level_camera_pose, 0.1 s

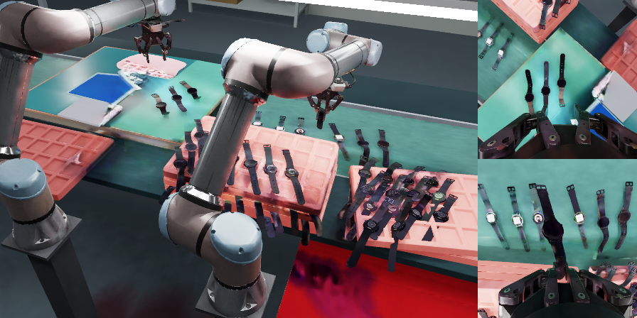R 297 784 1276, -9 96 -28, 96 1 -29, 17. L -325 681 1536, 0 100 0, -93 0 -38, 60. Camera 940, 0 61 79, 100 0 0
R574696569491596472596501471017 L419670634500600500407500462060

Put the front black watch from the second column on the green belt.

R580717573491595471595500470000
